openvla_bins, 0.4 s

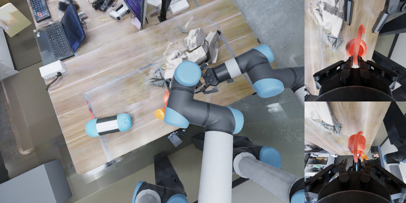R 197 -76 705, -78 36 51, 32 93 -16, 52. L 102 -31 717, -1 18 98, 56 81 -15, 15. Camera 963, 0 -17 -98

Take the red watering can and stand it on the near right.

110 137 141 127 128 127 157 128 128 128 128 128 128 0
